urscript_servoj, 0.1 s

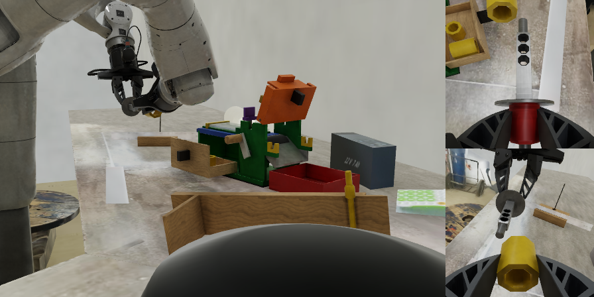R joints 32 -47 -52 -116 79 -22 25, 326 60 165, -5 94 -34, 98 11 15, 34. L joints -89 -45 101 -121 -72 -1 -55, 296 212 163, 1 -51 -86, -100 -3 0, 26. Camera 49 -1060 294, 37 91 -19, 93 -37 0
servoj([0.5514, -0.8196, -0.9102, -2.0302, 1.3807, -0.3774, 0.4315]) # right
rq_move(160) # right
servoj([-1.5535, -0.7772, 1.7600, -2.1156, -1.2645, -0.0201, -0.9565]) # left
rq_move(182) # left

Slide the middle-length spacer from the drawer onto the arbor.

servoj([0.5119, -0.7513, -0.8953, -2.1343, 1.4779, -0.3216, 0.3844]) # right
rq_move(197) # right
rq_move(221) # left
